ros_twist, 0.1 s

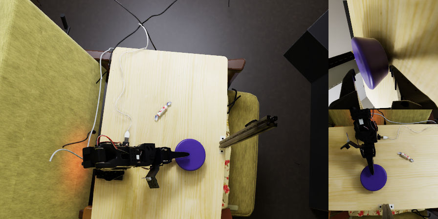R 35 -179 32, 12 -71 -70, -12 69 -72, 52. Camera -33 -149 1069, 19 2 -98, 9 -100 0

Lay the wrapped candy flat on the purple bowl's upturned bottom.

twist: {linear: {x: -0.013, y: 0.061, z: -0.026}, angular: {x: 0.68, y: 0.14, z: -0.02}}
gripper: {position: 0.053}
